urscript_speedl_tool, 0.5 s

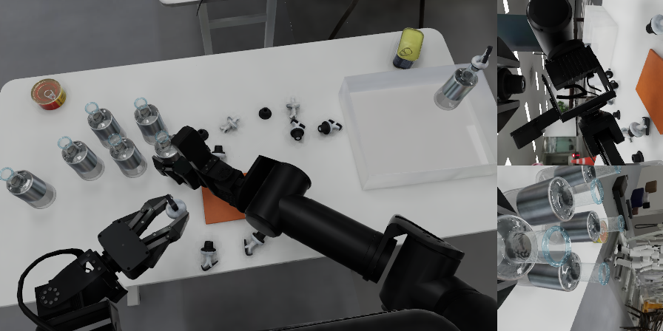R -181 799 354, -72 43 55, 61 1 79, 58. L -125 639 172, 69 18 70, -71 1 70, 34. Camera 879, 0 93 37, 100 0 0

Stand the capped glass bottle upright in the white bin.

speedl(in_tool([-0.045, 0.014, -0.212, 0.33, 0.00, -0.16]), a=5) # right
rq_move(214) # right
speedl(in_tool([0.010, 0.003, 0.136, 0.00, -0.01, 0.00]), a=5) # left
rq_move(255) # left
